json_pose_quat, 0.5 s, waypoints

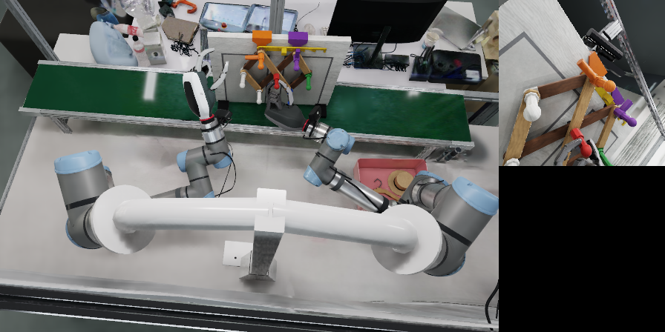R 665 -22 471, 92 15 36, -3 95 -30, 13, tips -36 114 196, -34 144 197, -24 122 123, -46 121 109, -64 115 91. L 595 181 673, 53 -64 56, 33 76 56, 51, tips 39 97 200, 35 163 201, 26 121 119, 47 120 105, 66 113 87. Camera -203 24 1623, 40 3 -92, 8 -100 0
{"right": {"position": [0.665, -0.022, 0.471], "rotation": [0.822, -0.136, 0.549, -0.071], "gripper": 0.013, "thumb": [-0.036, 0.114, 0.196], "index": [-0.034, 0.144, 0.197], "middle": [-0.024, 0.122, 0.123], "ring": [-0.046, 0.121, 0.109], "little": [-0.064, 0.115, 0.091]}, "left": {"position": [0.595, 0.181, 0.673], "rotation": [0.880, 0.338, 0.327, -0.062], "gripper": 0.051, "thumb": [0.039, 0.097, 0.200], "index": [0.035, 0.163, 0.201], "middle": [0.026, 0.121, 0.119], "ring": [0.047, 0.120, 0.105], "little": [0.066, 0.113, 0.087]}}

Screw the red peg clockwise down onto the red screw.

{"right": {"position": [0.667, -0.023, 0.471], "rotation": [0.818, 0.116, 0.554, 0.102], "gripper": 0.000}, "left": {"gripper": 0.058, "thumb": [0.039, 0.098, 0.200], "index": [0.035, 0.162, 0.201]}}
